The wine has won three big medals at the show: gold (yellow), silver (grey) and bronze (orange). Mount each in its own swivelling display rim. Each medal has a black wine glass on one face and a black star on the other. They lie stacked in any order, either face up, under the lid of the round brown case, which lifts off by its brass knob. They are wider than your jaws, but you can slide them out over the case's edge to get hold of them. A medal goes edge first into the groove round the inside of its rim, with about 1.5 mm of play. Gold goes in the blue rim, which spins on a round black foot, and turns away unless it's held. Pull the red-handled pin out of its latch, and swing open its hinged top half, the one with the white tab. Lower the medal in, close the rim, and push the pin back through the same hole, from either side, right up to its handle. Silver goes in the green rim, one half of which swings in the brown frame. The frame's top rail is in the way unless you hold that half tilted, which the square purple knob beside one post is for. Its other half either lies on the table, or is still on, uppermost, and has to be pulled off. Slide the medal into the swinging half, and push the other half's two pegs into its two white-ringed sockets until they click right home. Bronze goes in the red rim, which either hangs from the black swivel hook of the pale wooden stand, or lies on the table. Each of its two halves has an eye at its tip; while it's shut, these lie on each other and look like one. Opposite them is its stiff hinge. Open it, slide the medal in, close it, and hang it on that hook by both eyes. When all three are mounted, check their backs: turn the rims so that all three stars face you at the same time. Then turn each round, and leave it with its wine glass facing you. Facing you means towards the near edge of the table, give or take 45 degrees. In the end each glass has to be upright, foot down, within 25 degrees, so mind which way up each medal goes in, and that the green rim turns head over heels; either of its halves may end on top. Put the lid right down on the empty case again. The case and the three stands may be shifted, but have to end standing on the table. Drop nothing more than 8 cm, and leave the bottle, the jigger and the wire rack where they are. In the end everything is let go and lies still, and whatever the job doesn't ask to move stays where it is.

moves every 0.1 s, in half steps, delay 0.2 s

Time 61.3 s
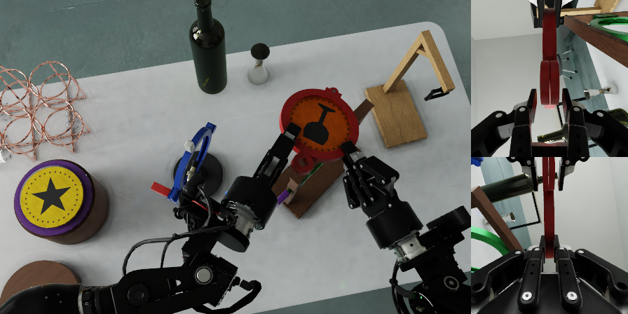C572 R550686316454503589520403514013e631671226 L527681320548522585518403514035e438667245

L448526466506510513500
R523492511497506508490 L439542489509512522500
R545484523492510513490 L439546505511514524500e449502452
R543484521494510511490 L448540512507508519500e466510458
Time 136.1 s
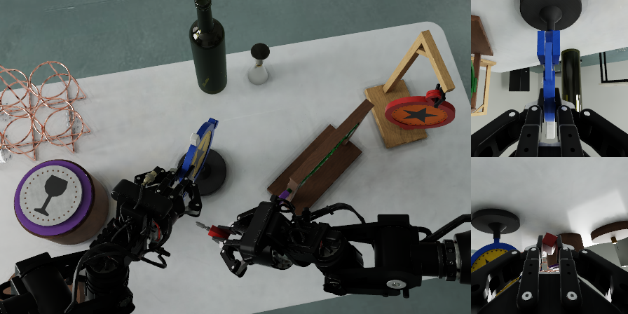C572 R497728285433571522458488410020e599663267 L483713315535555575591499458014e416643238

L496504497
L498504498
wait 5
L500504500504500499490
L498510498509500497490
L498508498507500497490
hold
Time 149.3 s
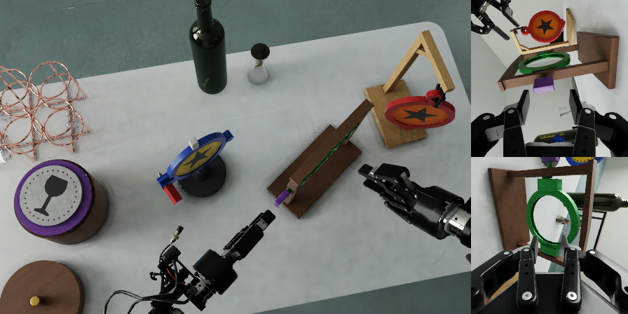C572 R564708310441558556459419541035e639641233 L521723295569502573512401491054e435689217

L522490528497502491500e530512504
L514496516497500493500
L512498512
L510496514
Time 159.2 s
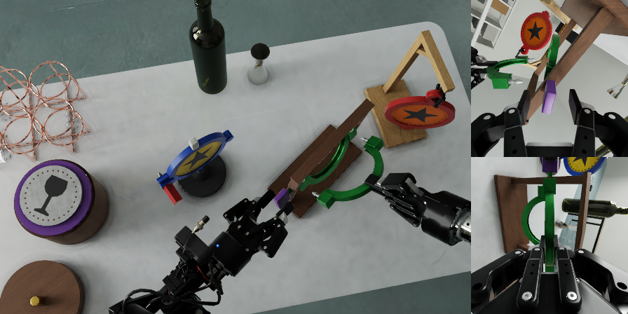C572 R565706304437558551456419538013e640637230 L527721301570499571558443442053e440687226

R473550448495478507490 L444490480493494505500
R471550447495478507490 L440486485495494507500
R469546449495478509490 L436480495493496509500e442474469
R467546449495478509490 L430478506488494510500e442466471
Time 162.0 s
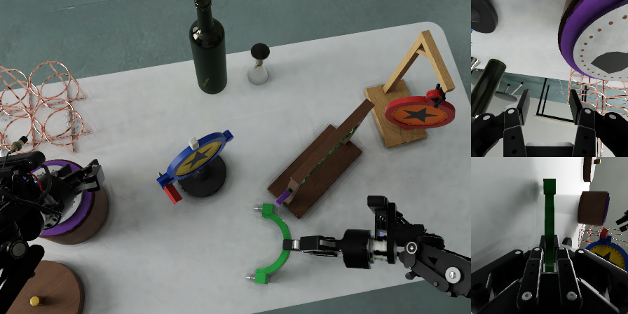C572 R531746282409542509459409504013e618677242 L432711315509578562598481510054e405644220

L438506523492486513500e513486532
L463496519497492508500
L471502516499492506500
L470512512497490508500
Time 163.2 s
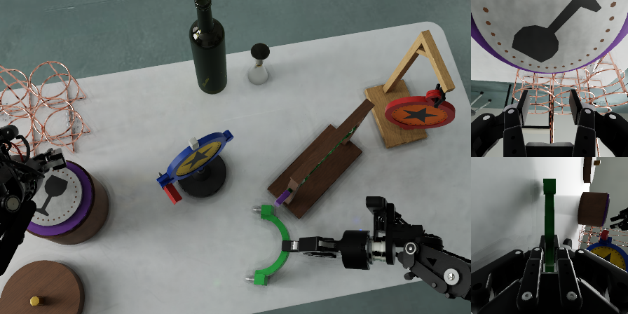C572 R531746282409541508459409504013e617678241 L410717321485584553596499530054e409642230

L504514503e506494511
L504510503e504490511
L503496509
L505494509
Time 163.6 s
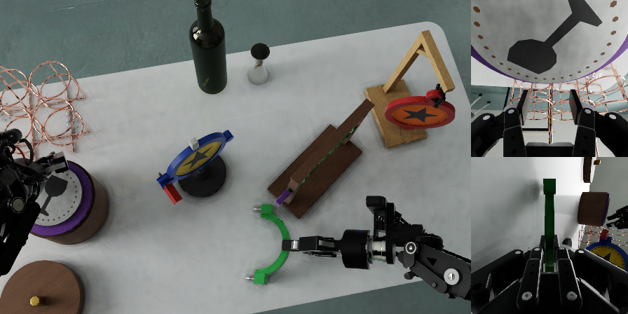C572 R531746282409541508459409504013e617679241 L409721320484584552595500530054e410643231

L503498505
L503498505
L504498503
L504498503
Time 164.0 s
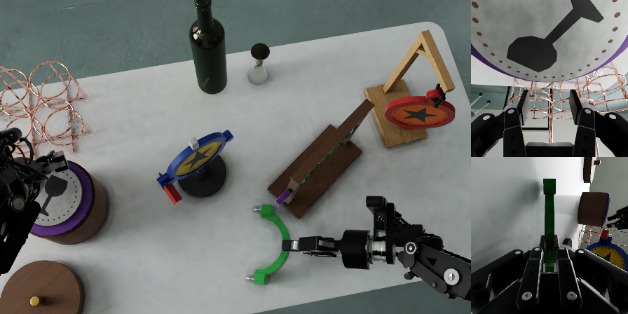C572 R531746282409542508459409504013e617679241 L409721321484584552595499530054e410642231

hold
hold
hold
hold
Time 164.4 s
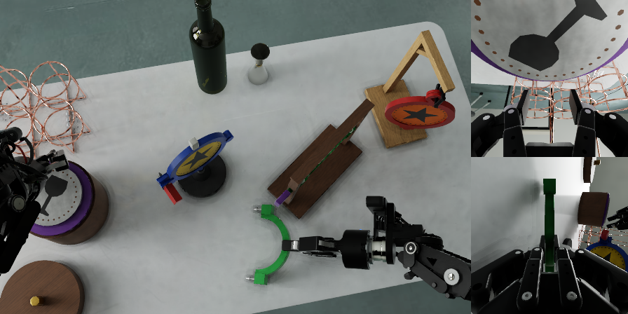C572 R531746282409542508459409504013e617679241 L409720321485584552596499530054e410642231

L500506500500498502482
L500512500500498502482
L498518498500500500488
L496518497
L496512497
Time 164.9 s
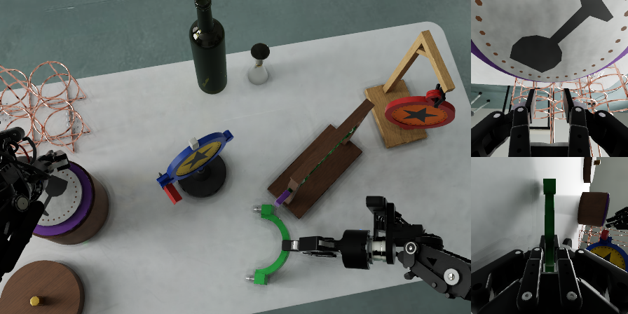C572 R531746282409542508459409504013e617679241 L410721322484583553595499530038e411642232

L498506498
L502502484
L507502469
L506502458e485478480
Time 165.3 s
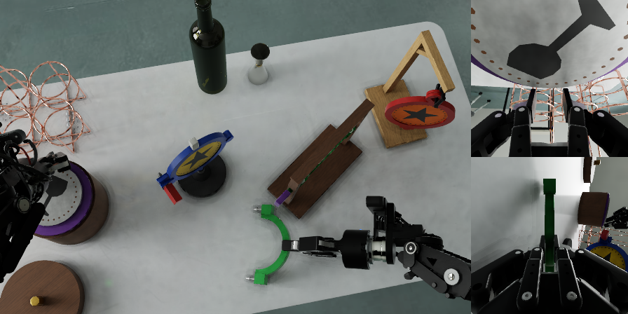C572 R531746282409542508459409504013e617679241 L410723321484583553595499530036e410643231

L507502456e485474480
L506498462
L505498468
L500500472
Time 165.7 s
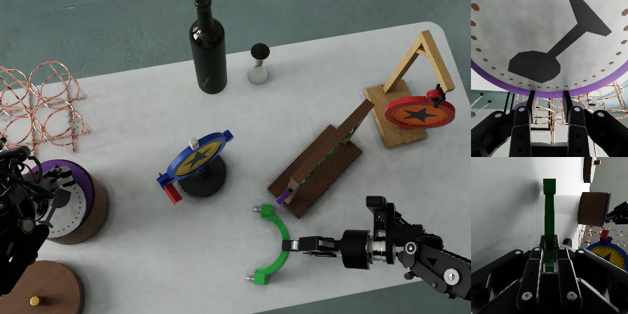C572 R531746282409542508459409504013e617679241 L413723314484583553595499530036e408640228

L497502481
L496504485
L498502484e500482500
L501502480e500478500
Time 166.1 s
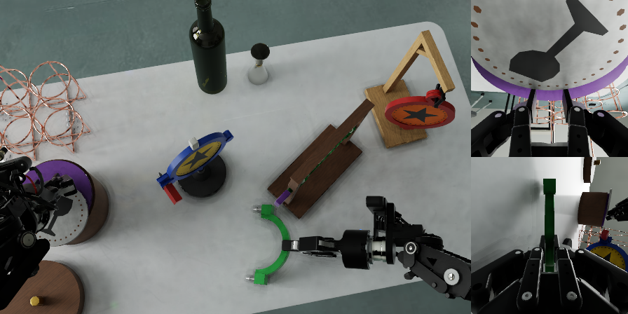C572 R531746282409542508459409504013e617679241 L414723311484583553595499530036e406638225

L502496486
L502498486
L498500488
L497502491
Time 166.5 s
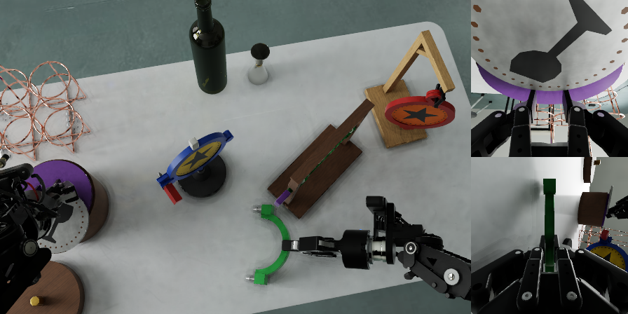C572 R531746282409542508459409504013e617679241 L415723308484583553595499530036e406636225

L497502495e501492504
L497502495e501492504
hold
hold
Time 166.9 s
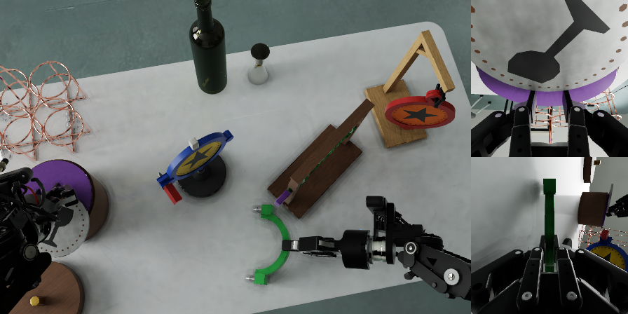C572 R531746282409542508459409504013e617679241 L414724306484584553595499530036e406635224

hold
hold
hold
hold
hold
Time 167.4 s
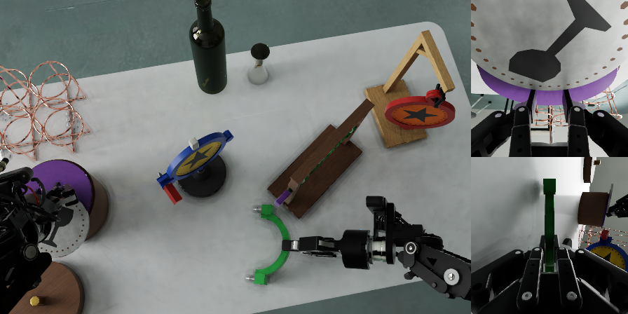C572 R531746282409542508459409504013e617679241 L414724306484583553595499530036e406635224

R500500500500500500517 L501478506502498498500
R500500500500500500517 L504456513507496495500
R514498498500500500514 L517460519520492487500
R527496496 L530480517527490482500
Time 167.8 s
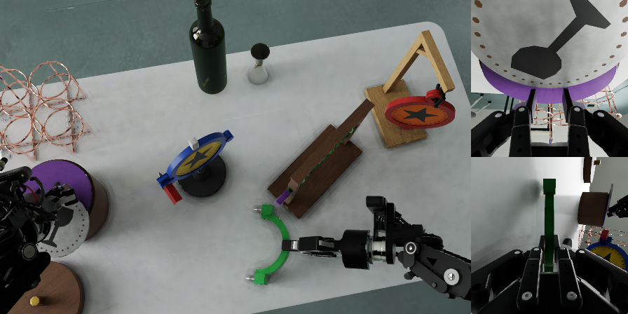C572 R531746282409542508459409504020e618678240 L415721307485583553595498531036e406634224

R537492497 L538498506526490478500e494504487
R535488497 L539498508526490476500e497508491
R536486499498502500500 L539498508526490476500
R539486498 L544500507526490476500
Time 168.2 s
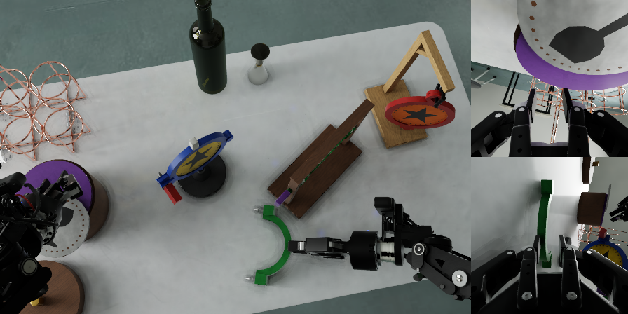C572 R535745281409541508459409504029e620677240 L421716310491573567591479535036e404634221

R529480498486508502500 L544502501522490473500
R516472498471514506500e517492482 L548502501523492471500
R505472497467514507500e512496486 L546500501523492471500
R497476495466514509500 L549504497521492469500
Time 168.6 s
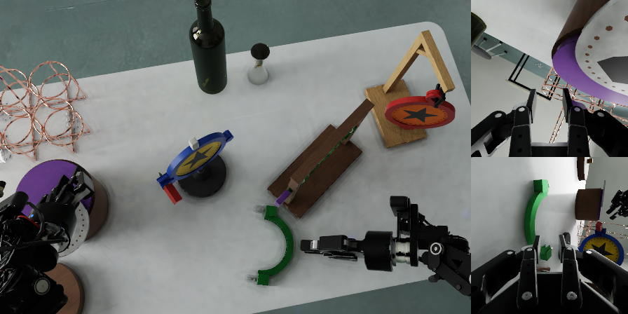C572 R540741281409540509461409514029e624674238 L429715312498560580582455535036e404638219

R491476495466512509500 L549502497519494468500
R488476498467512507500 L547502495517494468500
R486474498467512507500 L547500495517494468500
R486474498467512507500e508478517 L548500493517494466500
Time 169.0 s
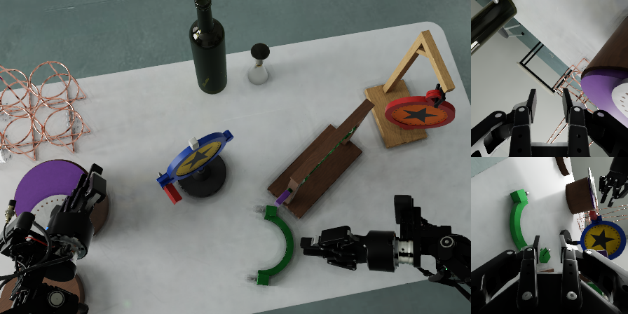C572 R538735281407536509471413540029e625673236 L438713313505546589568433530036e404646217

R486476496467510507500e507476521 L548500491515496466500e508562471
R488476502469510505500 L544500488515496466500e511564467
R486474502467510507500 L541506480512494463500
R486474498467508507500 L541504480512494463500
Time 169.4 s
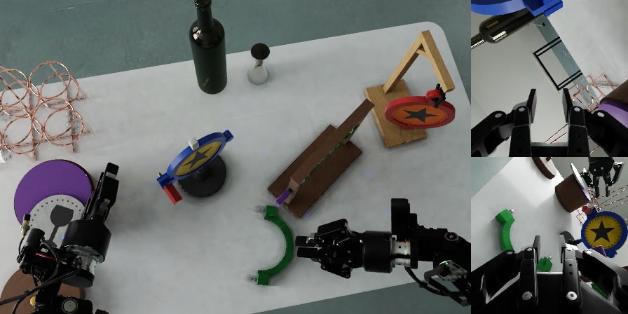C572 R535730280405532509481425564029e626670239 L447711312511531594549416522036e405655214

R486476500467508507500 L539496480512496463500
R486476500467510507500 L538498477510496463500
R486476500467510507500 L533496471510494463500e523554453
R486474498465508507500 L531496466508492463500e529556444
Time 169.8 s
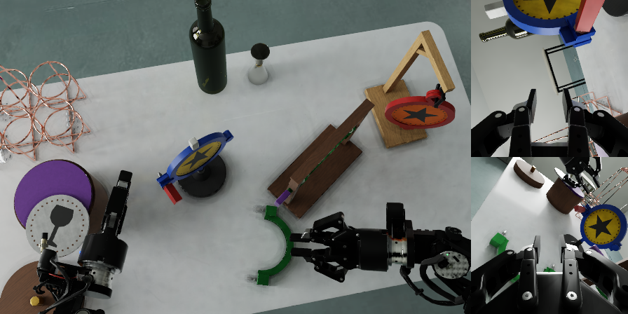C572 R531724280404527508491443582029e627668241 L455709309514518597525404514036e408665208

R486476500465506507500 L522504449504490462500
R484476500467506507500 L515500442504488462500
R486478500471506506500 L491506436500484472500
R488480496473506504500 L476512434499482480500e525520415
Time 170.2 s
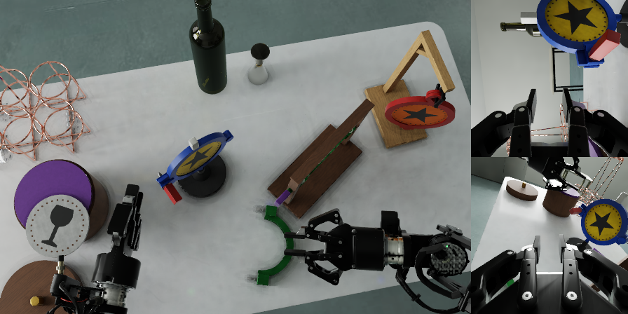C572 R528719280403523508499466594029e627666243 L459708301512508599499400509036e413674198

R492484499477504503500 L469514439498482486500e527516413
R492486497477502505500 L462526440493482491500
R492486499477504505500 L453524447496482497500
R490486499477504505500 L445524449496480501500e521496438
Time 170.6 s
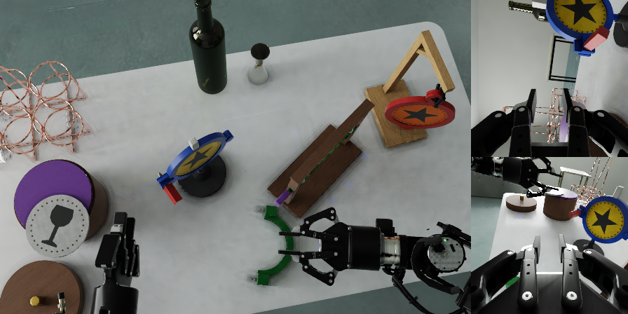C572 R525715279402521507504485599029e627665244 L454709289501507600485401507036e417677184

R494490497486502502500e500484514 L464520468495488503500e524502449
R494490497486502502500e499482518 L466526469493488503500
R494484501481502503500 L450526466495484507500
R492482501477502505500 L437532462494482511500
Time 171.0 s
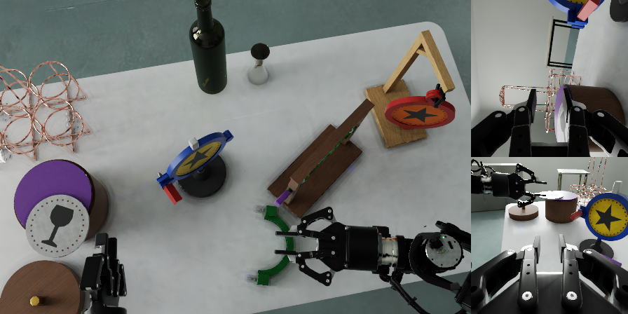C572 R523712279402518507507500600029e627664245 L446712281491509599485401507036e420676174

R496490499488502502500 L461522476497490508500e528502464
R496490499488502502500 L461522480497490508500e534508463
R494486501479504503500 L447534476495484507500
R492482501477502505500e498486514 L437540472494482511500
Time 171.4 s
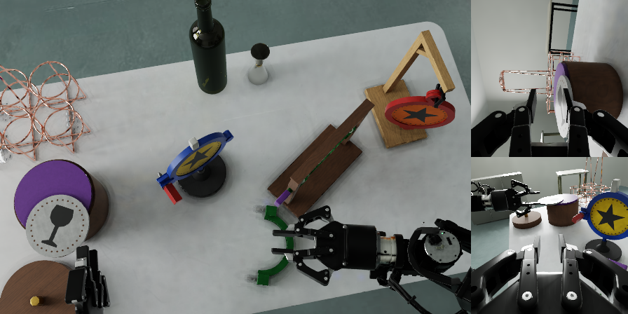C572 R522709279402516507509513599029e626662247 L436716276481509598491401508036e423676168

R496488499488500502500e498484514 L462522484497490508500
R494488499484502502500 L471518508497494506500e527518492
R492482501475504504500 L468516524499494504500e535526499
R492484497477502505500 L471518516500492500500
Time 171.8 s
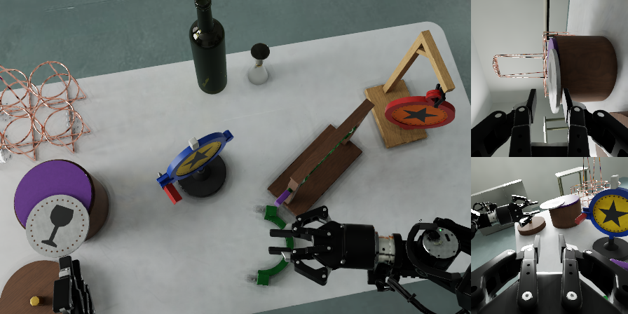C572 R520706279401514507510527596029e626661248 L427721273473510596496401510036e426677166

R494484501481502503500 L485510520
R494486499481502503500 L490504525
R494486501483500504500 L492502525e526520504
R496488499485500504500 L493502519e531520498
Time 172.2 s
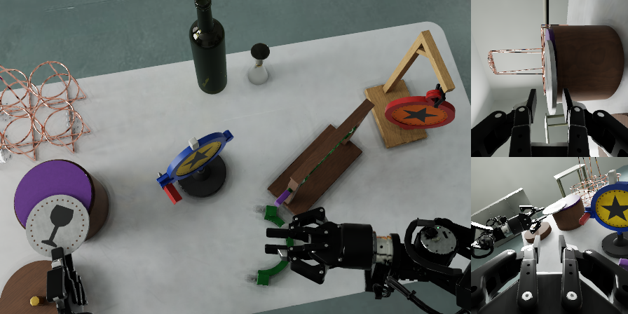C572 R518703278401512507511543590029e626660248 L422723277470510595497401510036e430681166

R498492502492500501500 L497508506
R496492499490500501500e499490508 L500506502
R494488499485502504500
R494488499483502504500
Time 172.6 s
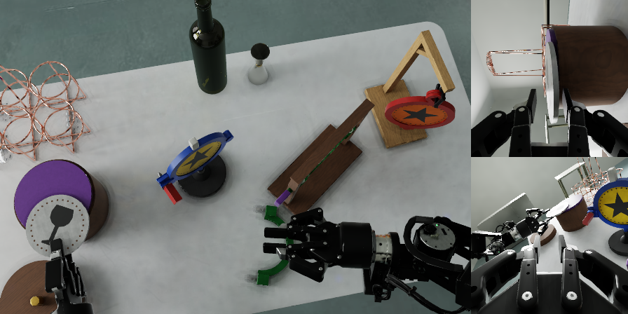C572 R517701278401511506511551585029e626660249 L421724280470510595497401510036e434684167

R494490497481500503500 Le522506491
R496492499488500502500 Le526508490
R498494500 L501506496
hold
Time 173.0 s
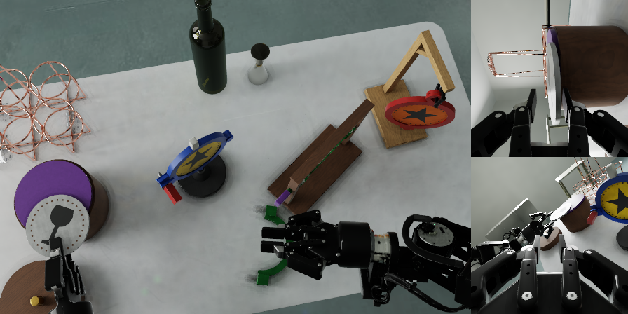C572 R516699278401509506510561578029e626659250 L421723280470510595498400509036e435684167

hold
hold
hold
hold
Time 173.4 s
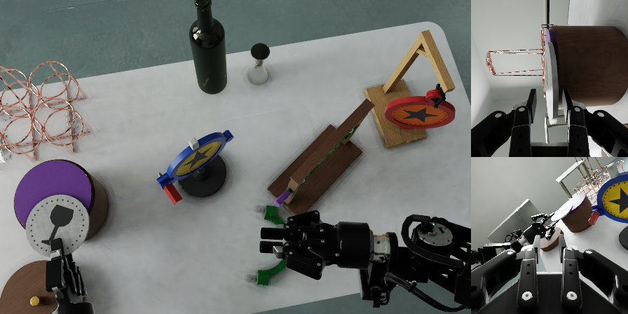C572 R516698278401509506510562578029e626659250 L421724280469510595497401510036e436685166

hold
hold
hold
L500492500500500500464
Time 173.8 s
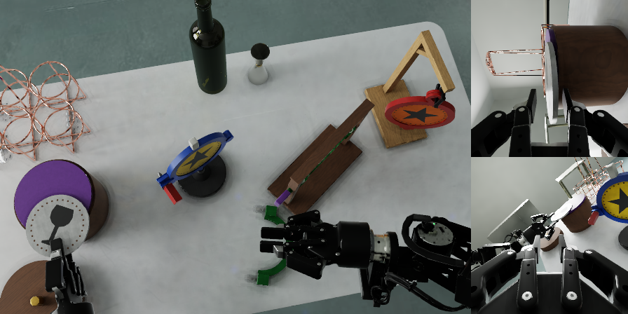C572 R516698278401509506510562578029e626659250 L421724280469510595497401510036e437685166

L500486500500500500464
L498488500500500502477
L498494500500500502493
L498496500500500500494
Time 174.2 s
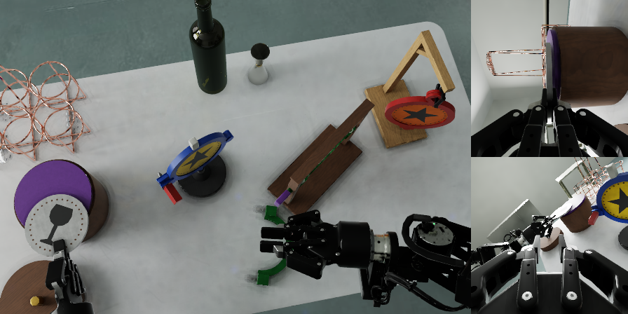C572 R516698278401509506510562578029e626659250 L422723280469511595497401510007e437684166

L498494502502500500494
L498496502
L500496502
L500496502
